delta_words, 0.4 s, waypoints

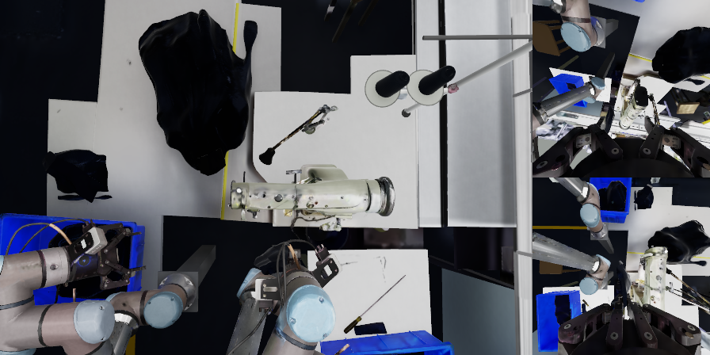R 83 844 -195, 0 100 0, 1 0 100, 9. L -290 852 -146, 70 72 5, -17 10 98, 79. Camera 1485, 2 100 4, 100 -2 0

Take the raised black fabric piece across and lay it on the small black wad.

R left 102 up 63 away 13 tipaway 0 close 9 L right 74 up 64 near 27 tipaway 4 cw 7 open 1
